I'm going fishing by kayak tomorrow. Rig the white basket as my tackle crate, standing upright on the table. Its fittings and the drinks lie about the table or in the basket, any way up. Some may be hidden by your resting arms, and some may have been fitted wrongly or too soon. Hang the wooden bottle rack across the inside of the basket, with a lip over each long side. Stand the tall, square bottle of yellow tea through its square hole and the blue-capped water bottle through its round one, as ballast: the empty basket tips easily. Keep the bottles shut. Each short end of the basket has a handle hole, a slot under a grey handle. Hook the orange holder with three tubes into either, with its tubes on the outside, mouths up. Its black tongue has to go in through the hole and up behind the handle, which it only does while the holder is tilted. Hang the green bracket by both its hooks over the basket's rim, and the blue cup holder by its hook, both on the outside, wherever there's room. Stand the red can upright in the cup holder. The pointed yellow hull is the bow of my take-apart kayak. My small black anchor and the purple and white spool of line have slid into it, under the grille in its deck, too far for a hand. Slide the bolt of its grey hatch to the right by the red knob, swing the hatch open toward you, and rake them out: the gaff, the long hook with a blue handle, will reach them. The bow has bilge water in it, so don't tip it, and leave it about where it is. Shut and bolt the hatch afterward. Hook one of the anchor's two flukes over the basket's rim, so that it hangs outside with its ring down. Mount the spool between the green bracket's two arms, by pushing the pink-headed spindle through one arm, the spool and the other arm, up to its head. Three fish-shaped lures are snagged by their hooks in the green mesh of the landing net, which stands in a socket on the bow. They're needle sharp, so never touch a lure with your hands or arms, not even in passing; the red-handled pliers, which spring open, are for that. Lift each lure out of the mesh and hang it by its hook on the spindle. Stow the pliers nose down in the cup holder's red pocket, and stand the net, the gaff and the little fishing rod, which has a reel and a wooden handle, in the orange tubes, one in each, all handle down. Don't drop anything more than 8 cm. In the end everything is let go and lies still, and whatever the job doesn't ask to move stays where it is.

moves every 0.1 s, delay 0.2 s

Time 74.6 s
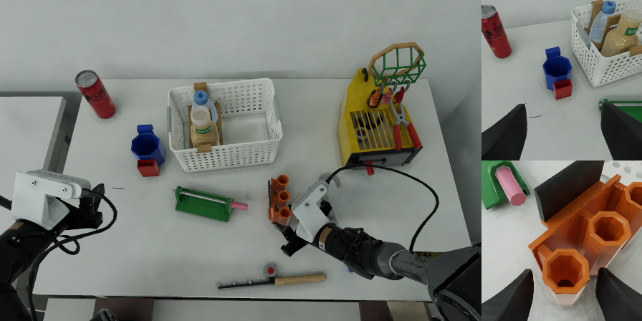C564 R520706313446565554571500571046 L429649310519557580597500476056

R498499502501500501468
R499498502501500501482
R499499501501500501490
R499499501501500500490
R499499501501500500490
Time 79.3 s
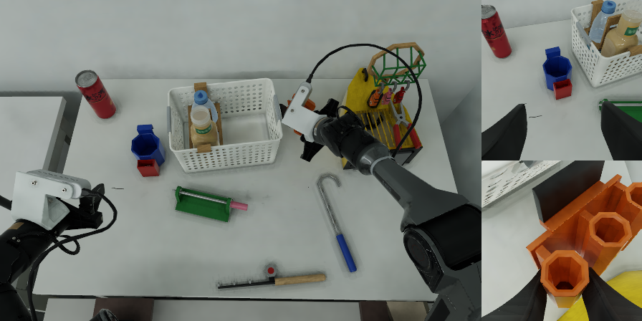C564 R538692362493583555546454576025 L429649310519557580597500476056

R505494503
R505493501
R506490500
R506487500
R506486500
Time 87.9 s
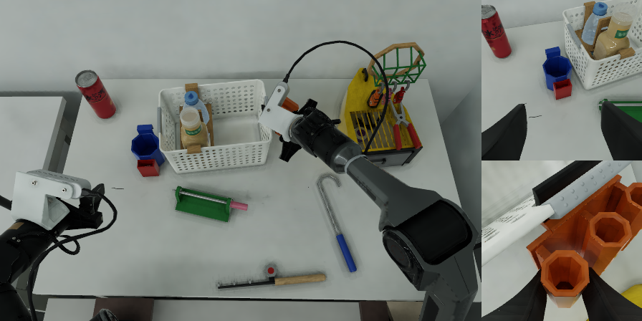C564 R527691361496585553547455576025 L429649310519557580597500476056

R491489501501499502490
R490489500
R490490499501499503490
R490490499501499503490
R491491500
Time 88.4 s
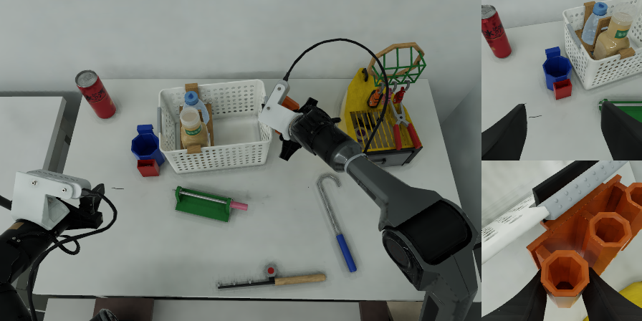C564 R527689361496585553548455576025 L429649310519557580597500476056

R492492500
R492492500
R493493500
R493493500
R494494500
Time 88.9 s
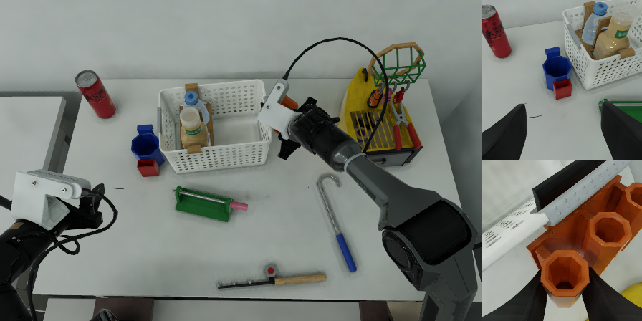C564 R526689361496585553549456575025 L429649310519557580597500476056

R496496500
R498497500
R499497500
R500498500
hold
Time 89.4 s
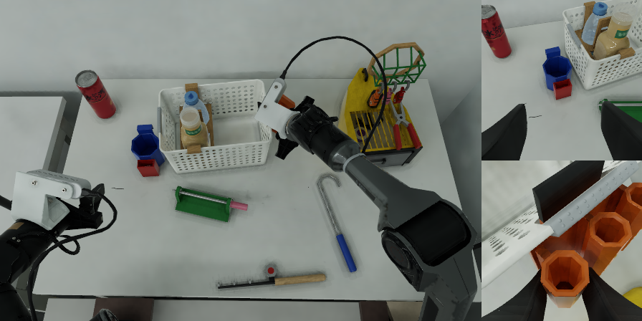C564 R524687361494584553548456576025 L429649310519557580597500476056

hold
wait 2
R499502500500500504490
R499503500499500508490
R499505501499500511490
R499506502500500513490
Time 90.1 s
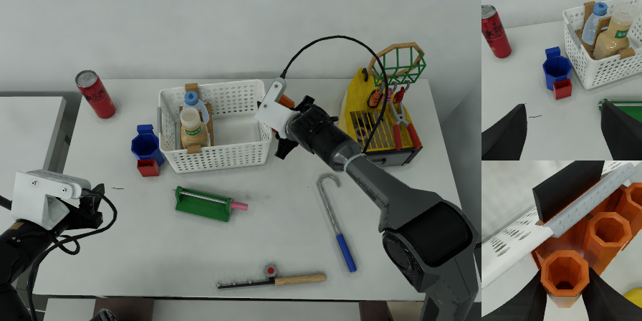C564 R524687361492584553549457576025 L429649310519557580597500476056

R499506503500500513490
R498506503500500513490
R498505503500501512490
R498504503500501512490
R499504503500501511490
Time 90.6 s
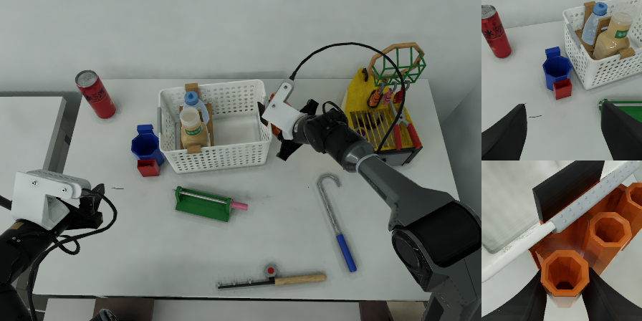C564 R523689360479583551554466577025 L429649310519557580597500476056

R499504504500501511490
R499503504500502510490
R499503503500502510490
R499503503500502509490
R499504503500502509490
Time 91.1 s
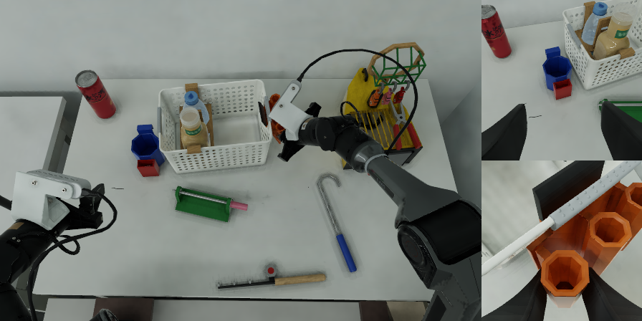C564 R522691360468581550557474578025 L429649310519557580597500476056

R498504502500502509490
R498504502499502509490
R498504502499502509490
R498505502499502509490
R497507501498502508490
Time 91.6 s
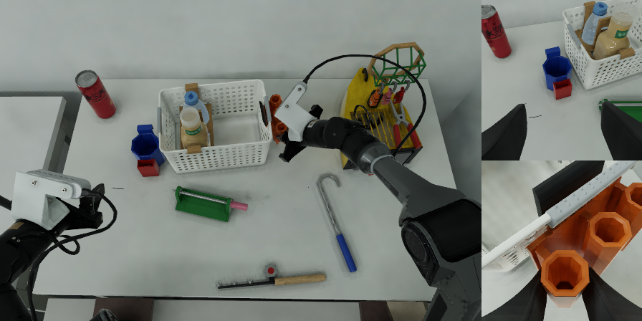C564 R522691360460577550559481578025 L429649310519557580597500476056

R497508500498502508490
R497508500497502508490
R497509499497502509490
R497509499496502509490
R497510498496501510490
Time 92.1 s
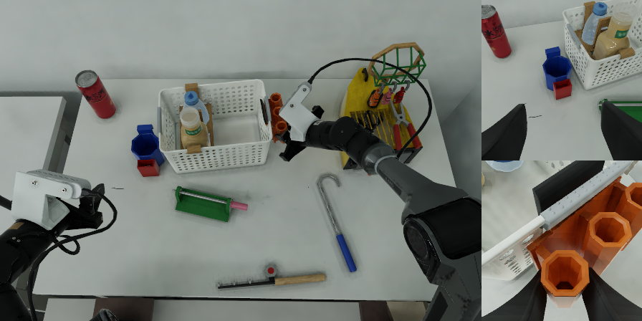C564 R521692361454573550561485578025 L429649310519557580597500476056

R497512497495501510490
R497514496495501509490
R497512495495501508490
R498510495494501506490
R498508495495501505490
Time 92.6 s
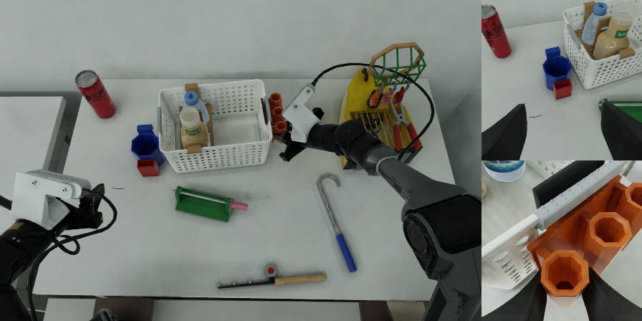C564 R520693362449569552562489577025 L429649310519557580597500476056

R498507495494501505490
R498507495494500505490
R498507495494501505490
R499505496495501504490
R499503497497501503490
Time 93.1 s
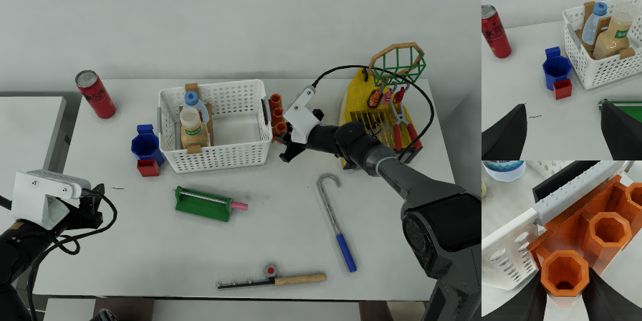C564 R520694362448568551563490577025 L429649310519557580597500476056

R499502497
R500502498
hold
hold
hold
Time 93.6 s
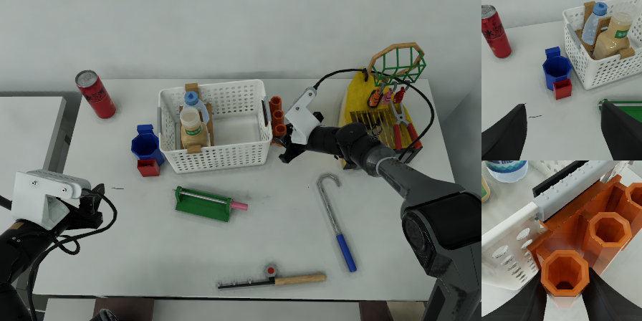C564 R520695361446568550564495577025 L429649310519557580597500476056

hold
R503500501
R506500501
R509500501
R511500502
R513500503
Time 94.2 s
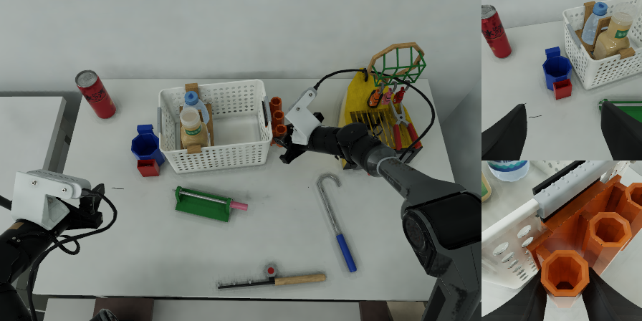C564 R520695361445568549563495577025 L429649310519557580597500476056

R515500503
R515500503
R515500504
R511500503
R508500503
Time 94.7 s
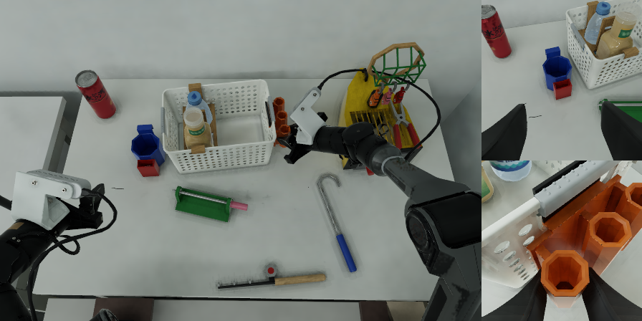C564 R523695360445568548562496578025 L429649310519557580597500476056

R506500503
R506500503
R506500503
R506500503
R506500503
R506500502
R505500502
R504500502
R503500502
R502500501
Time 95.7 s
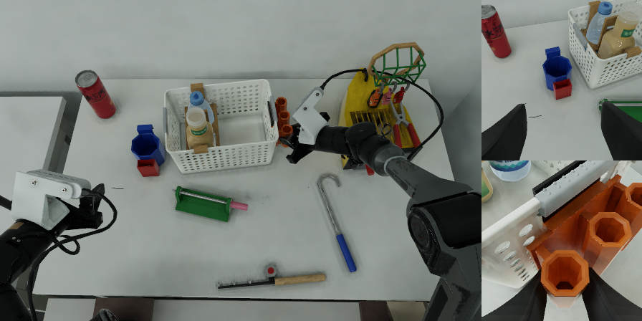C564 R524695361445568548563496578025 L429649310519557580597500476056

R502500501
R502500501
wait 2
R501500501500500499521
R501500501500500500521
R499500499500499500513
R492500496500497500500
R491500496500497500500
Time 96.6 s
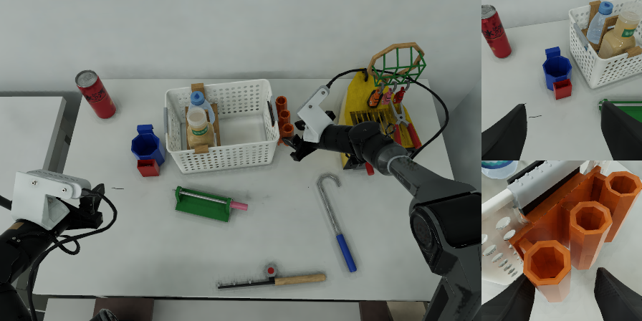C564 R527696362448569551566495575045 L429649310519557580597500476056

R491500496500497500500
R500491489500497500500
R509482483
R514472475501498501500
R515468469501498503500
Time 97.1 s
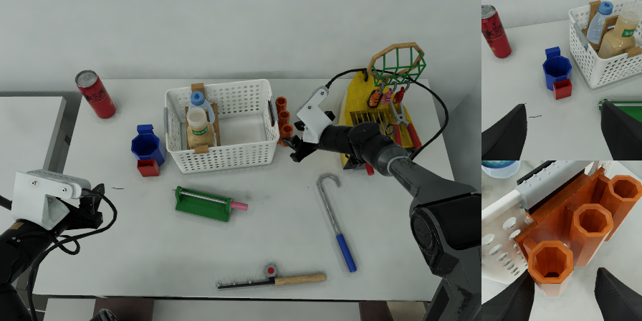C564 R527694361448569550565493576045 L429649310519557580597500476056

R505472463502498502500
R497477460503496501500
R493486468503496501500
R483495470502495498500
R475501470502494496500
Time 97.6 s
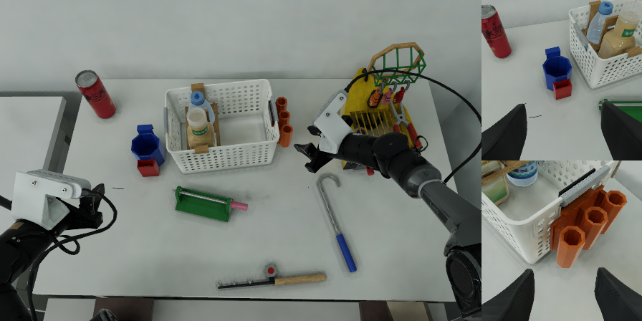C564 R532681349446565553563489577045 L429649310519557580597500476056

R469503467501493495500
R479505476500495496500
R476507482500495495500
R470510486500494494500
R463511485500493493500
